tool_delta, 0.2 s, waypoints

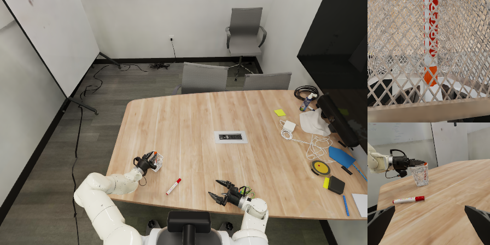R 161 1098 441, -84 12 53, 54 19 82, 89. L -213 1068 665, 44 17 88, -89 0 45, 27. Camera 1196, -1 75 66, 100 2 0

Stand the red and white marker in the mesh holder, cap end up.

L495499491500500500501
